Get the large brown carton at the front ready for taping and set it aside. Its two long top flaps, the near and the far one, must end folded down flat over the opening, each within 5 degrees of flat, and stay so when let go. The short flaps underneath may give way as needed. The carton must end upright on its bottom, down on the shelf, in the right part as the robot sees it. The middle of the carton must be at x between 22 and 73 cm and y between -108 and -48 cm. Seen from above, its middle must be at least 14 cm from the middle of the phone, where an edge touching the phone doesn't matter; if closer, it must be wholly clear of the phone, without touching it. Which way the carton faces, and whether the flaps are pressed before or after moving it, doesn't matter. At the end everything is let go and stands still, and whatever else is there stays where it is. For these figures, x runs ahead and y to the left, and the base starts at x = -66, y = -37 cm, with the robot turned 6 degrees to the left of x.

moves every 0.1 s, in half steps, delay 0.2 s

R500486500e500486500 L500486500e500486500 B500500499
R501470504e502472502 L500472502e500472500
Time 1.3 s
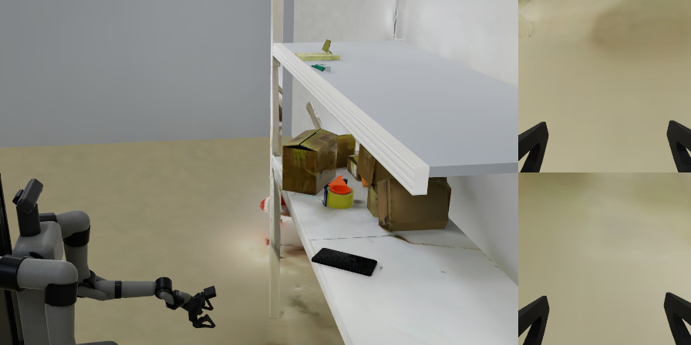C520 R485828621576565502519481404089e367776608 L457833754568568526515521403089e345777725

R501460504e502460502 L500460502e500460500
R501456504e502456502 L500456500e500456500
R499454504e500456502 L500454500e500456500
R502454502e500456500 L500456502e500456500
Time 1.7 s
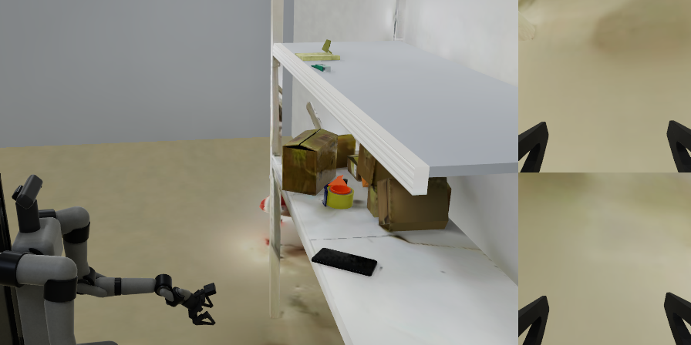C520 R485823620576565502519481404089e367772608 L457829754568568526515521403089e345773725

R501454504e502456500 L500456502e500456500
R501454504e502456502 L500456500e500456498
R502454502e500456502 L500456500e500456498
R501454504e502456502 L500456500e500456498
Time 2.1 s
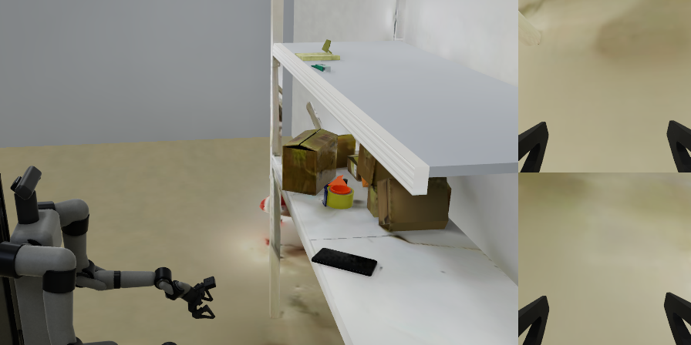C520 R485816620576565502519481404089e367765608 L457822754568568526515521403089e345767725

R502454502e502456502 L500454498e500456500
R501454504e502456502 L500454498e500456500
R502454502e502454500 L500456500e500456500
R502454502e500456500 L500456500e500456500
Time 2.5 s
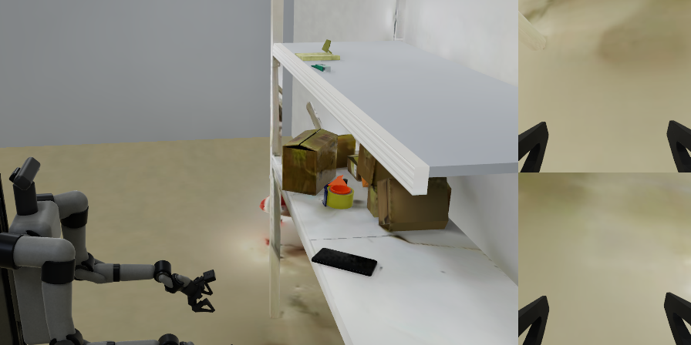C520 R485809620576565502519481404089e367758608 L457815754568568526515521403089e345759725

R501456504e500456502 L500456500e500456498
R499456504e500456502 L500456500e500456498
R499454504e500456502 L500454500e500456500
R501454504e502456502 L500454500e500456500
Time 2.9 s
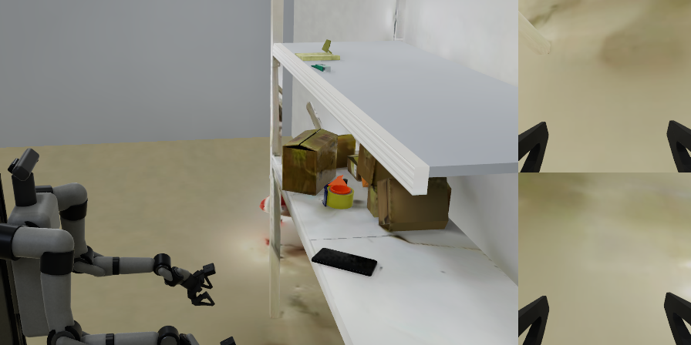C520 R485803620576565502519481404089e367751608 L457808754568568526515521403089e345753725

R503452505e502454502 L500456500e500456500
R501454504e502454502 L502454500e500456500
R501456504e500456502 L500454500e500456500
R501454504e502456502 L500456500e500456498
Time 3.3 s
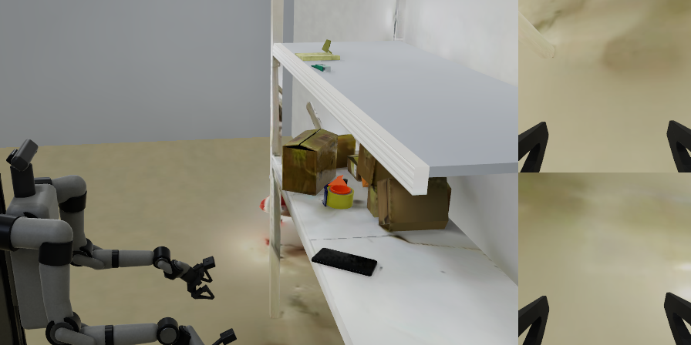C520 R485795620576565502519481404089e367744608 L457801754568568526515521403089e345745725

R501454504e500456502 L500456500e500456498
R499454504e500456502 L500454500e500456500
R502456502e500456500 L500454500e500456500
R501454504e502454500 L502454500e500456500
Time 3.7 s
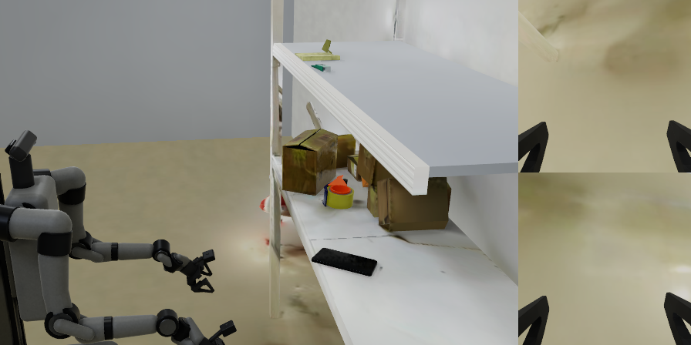C520 R485788620576565502519481404089e367737608 L457794754568568526515521403089e345738725

R501454504e502456502 L502454498e500456500
R502454502e500456502 L500456498e500456498
R501454504e502456502 L500456500e500456498
R501454504e500456502 L500456500e500456500
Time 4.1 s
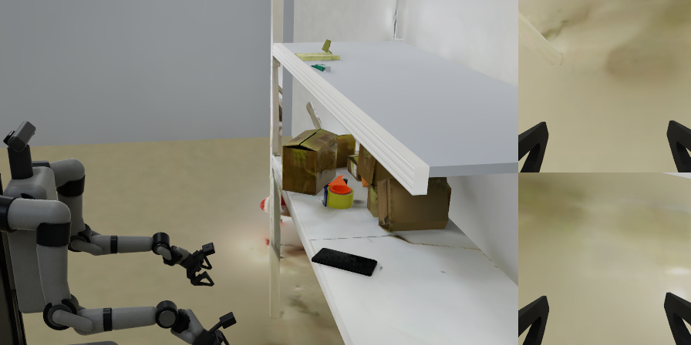C520 R485782620576565502519481404089e367730608 L457787754568568526515521403089e345732725

R499456504e500456502 L500454500e500454500
R501454504e500456502 L500454500e500456500
R502454502e502454500 L500456500e500456498
R502454502e502456500 L502454500e500456500
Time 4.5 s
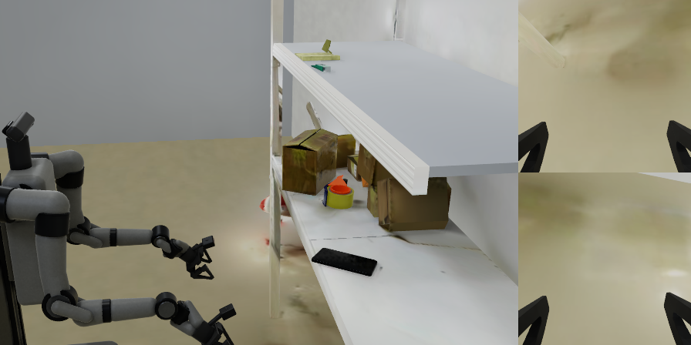C520 R485774620576565502519481404089e367723608 L457780754568568526515521403089e345725725

R501454504e500456502 L500454500e500456500
R501456504e502456502 L500456500e500456500
R501454504e502456502 L500454500e500456498
R499454504e500456502 L500454500e500456498
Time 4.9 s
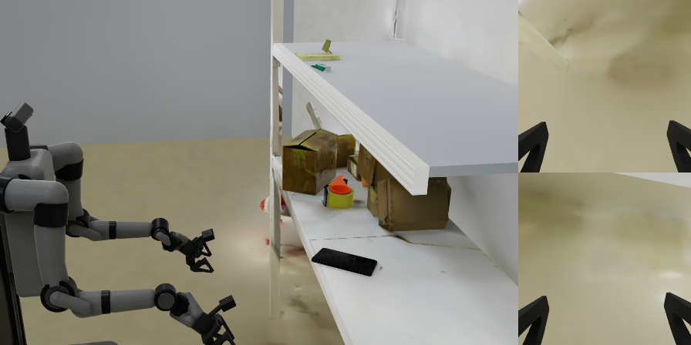C520 R485768620576565502519481404089e367716608 L457773754568568526515521403089e345718725

R501454504e500456502 L502454498e500454500
R501454504e502456502 L502454498e500456500
R501454504e502456502 L500456500e500456500
R501454504e502454502 L500456500e500456498
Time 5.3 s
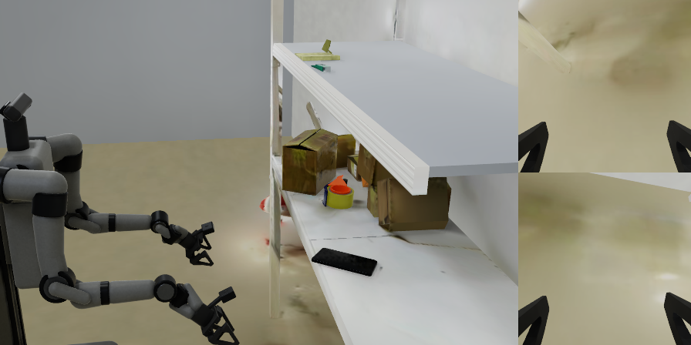C520 R485760620576565502519481404089e367709608 L457766754568568526515521403089e345710725

R501454504e502456502 L500458500e500458498
R502470502e502472502 L500470500e500472500
R501484504e502486502 L502482500e500486500
R502492502e502494500 L500494500e500494500
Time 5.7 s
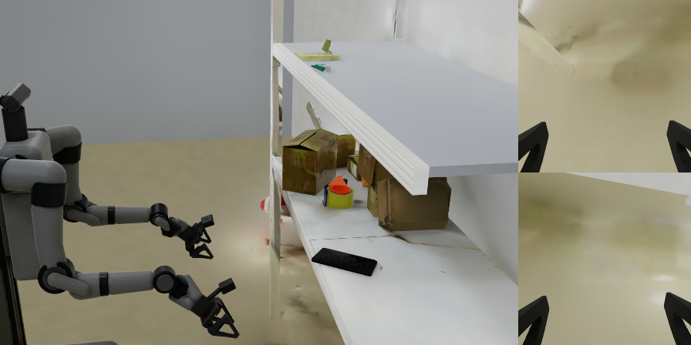C520 R485754620576565502519481404089e367703608 L457760754568568526515521403089e345704725

R502496502e502496500 Le500498500
R501496504e502498502 Le500498500
R501496504 L502496500
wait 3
R491486515502496498500 L495484505498502498500
R483474530502494498500 L488470512
R469454552504488499500 L478448525499504496500
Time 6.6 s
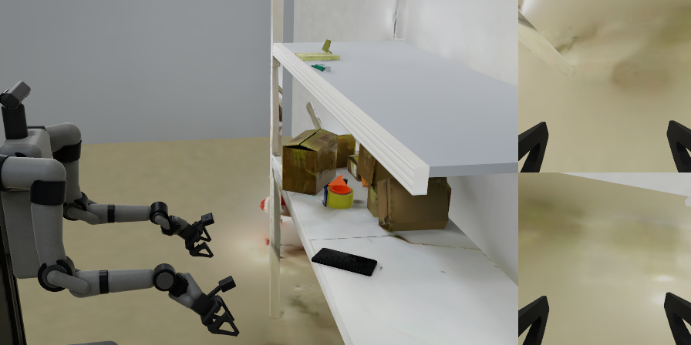C520 R485752621576565503519481404089e367702608 L457758754569568525515521403089e345703725

R456450568506486499500 L466442535497504495500
R451440575507484497500 L461436540497506495500
R446440578508484499500 L459434538497506495500
R446438578508484499500e467510505 L460432536495506493500
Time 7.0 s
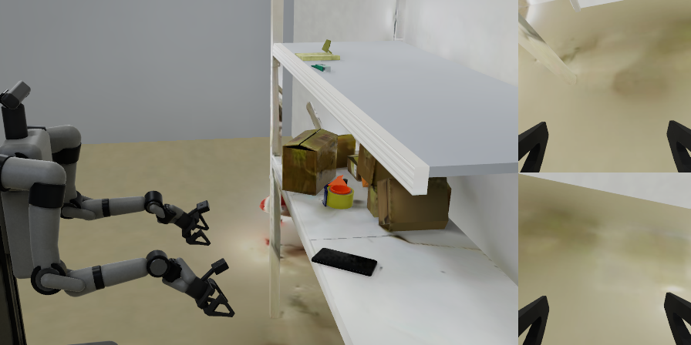C520 R479742632577562511527484405089e362703607 L454747759573565522513519403089e338703729

R449436577507484497500e472508508 L462432534495506493500
R448436579507482497500 L460434534497508495500
R448436579507482497500 L462432532497508495500
R451434575507484497500 L462430534497506495500
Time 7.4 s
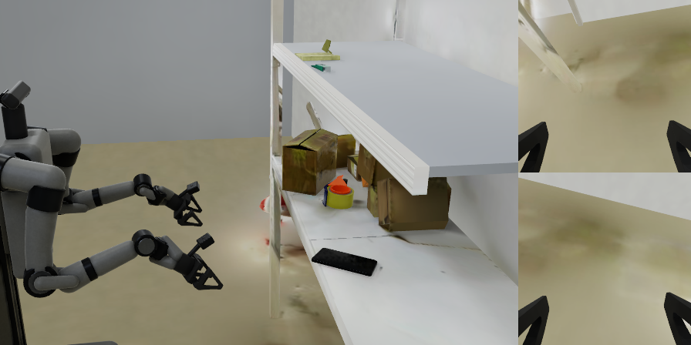C520 R469729649577560524538488408089e357705607 L447732767578561517510515402089e329702735

R451434577507484497500 L462432532495508495500
R451432577507484497500 L462432530495508495500
R453430577509484495500 L464432533495506495500
R457424578509484495500 L465430529495508493500
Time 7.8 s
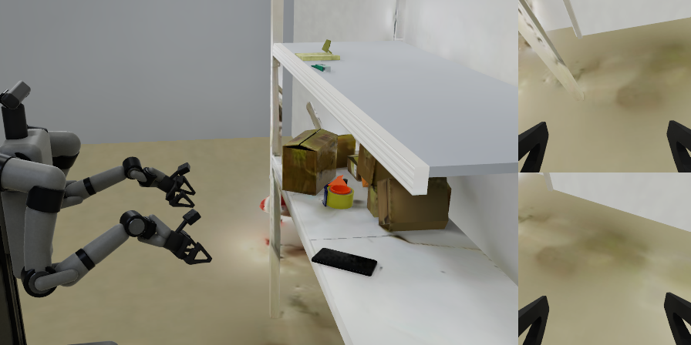C520 R459716665574557536549492413089e356705608 L440716774581557512506512401089e323699739

R456424580507484495500 L464430531495508493500
R456420580509482495500 L464432531495508495500
R455422578509482495500 L466430531495508495500
R457422578507484493500e519494546 L466428531497506493500
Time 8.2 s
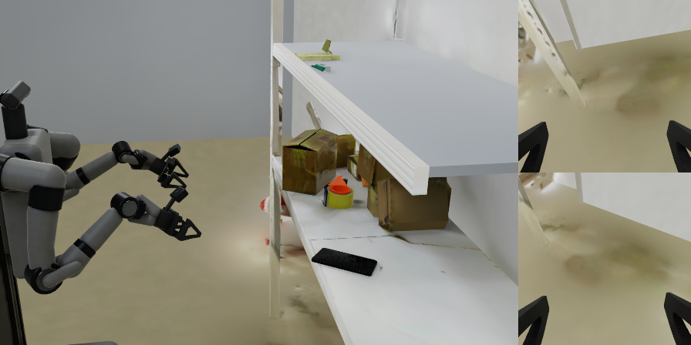C520 R449703682570553548559495419089e358705613 L433701782585552506501509400089e319696743

R454422582509484495500e517494554 L466428531497506493500
R457422578509484495500 L466430531495508495500
R457420576509484493500 L466428533495508495500
R454422580509484495500 L465428537495506493500
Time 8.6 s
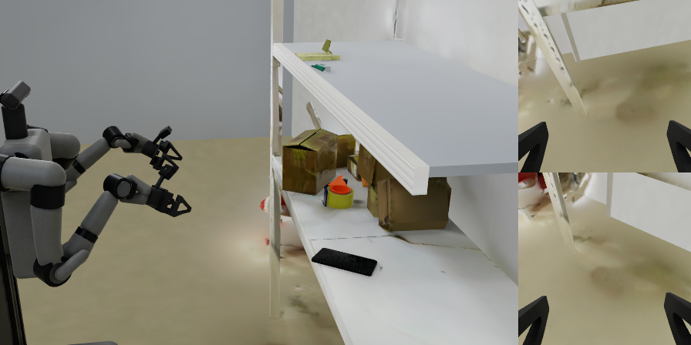C520 R439689698565548559568498427089e362704621 L427686788588548501497507400089e317693746

R456426580507484495500 L470422534495506491500
R454428582507482495500 L470422535495506493500
R454428580507482495500e514476573 L470420535495506493500e497460532
R454428580507484497500e509472579 L468418535495506491500
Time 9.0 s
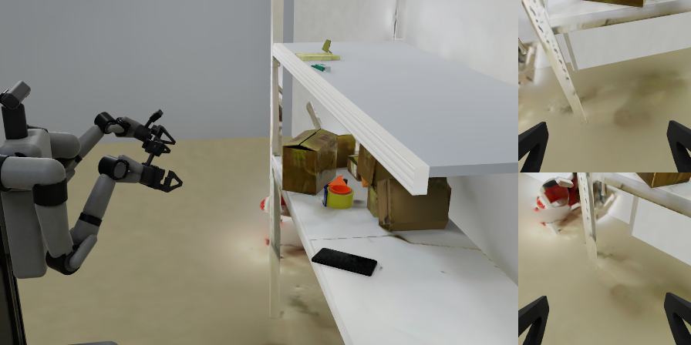C520 R430674714559542569576499435089e366701633 L420672795590543495492504400089e316688750

R454426580509484497500 L468420533497508491500
R457430576507484497500 L470422532497508493500
R455432574507484495500 L472422532497506491500
R466446557505488497500 L480434523497506493500
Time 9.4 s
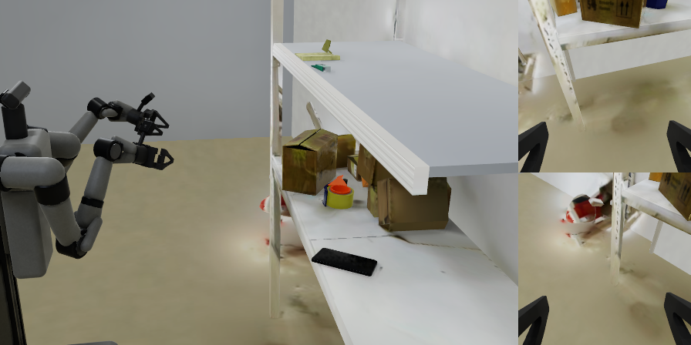C520 R421660730551536578583500445089e369696646 L413658803592539490488501401089e316681756

R472458544504490499500 L485452516497504495500
R488478522 L493472505
R492492509 L498484502
L500492500
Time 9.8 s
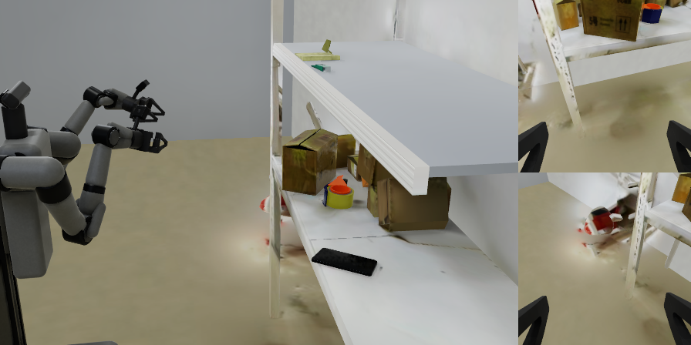C520 R415651741546532583587501451089e370691655 L409647807593535487486500401089e317676759

L500494498
L501494496
L500492498
L500494498
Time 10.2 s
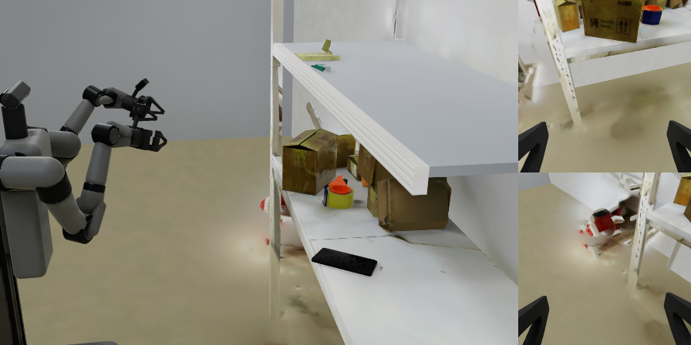C520 R414650741546532583587501452089e371691656 L409647808593535487486500401089e317675760

L500496500
hold
hold
hold
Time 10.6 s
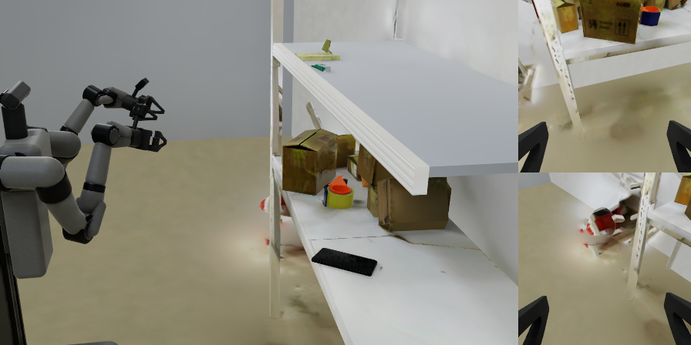C520 R414650741545532583588501452089e371691656 L409646807593535486485500401089e317675760

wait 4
B505500498
B510499497
B514499496
B518499495
B519498495
B519498495
B519498495
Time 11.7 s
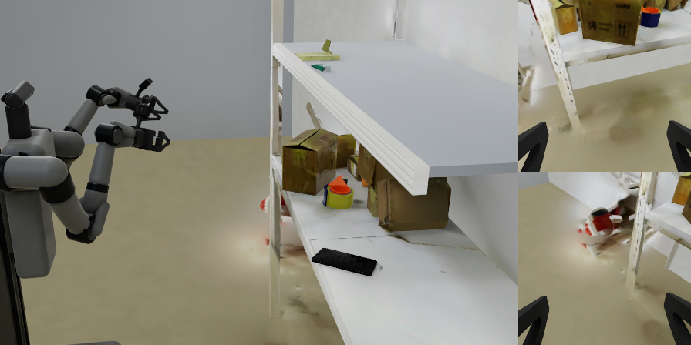C520 R417650741546532583587501451089e374691656 L413646807593535485484500401089e321675760

B519498495
B519498495
B519498495
B519498495
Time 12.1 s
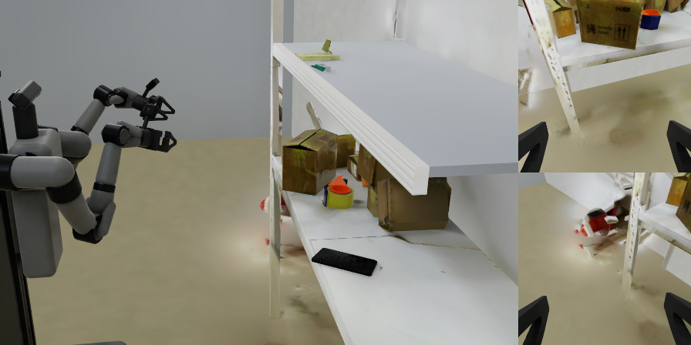C520 R423650741547532582587501450089e378691656 L419646807593535484483500401089e327675761

B519498495
B519499495
B519499495
B519499495
